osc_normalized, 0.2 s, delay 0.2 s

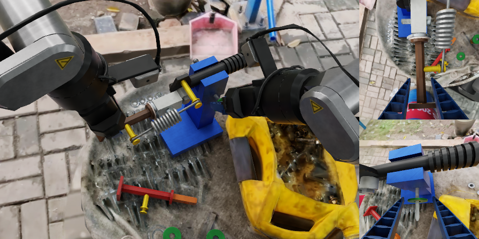R 538 -128 159, 43 47 -77, 47 -85 -25, 52. L 448 84 202, 15 -25 -96, -84 -54 1, 37. Camera 94 1 849, 50 -5 -87, 3 -100 7

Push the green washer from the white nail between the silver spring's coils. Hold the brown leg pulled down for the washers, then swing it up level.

[0.000, 0.001, -0.002, 0.010, 0.016, -0.002, 0.50, -0.001, -0.002, -0.005, -0.002, 0.002, 0.005, 1.00]
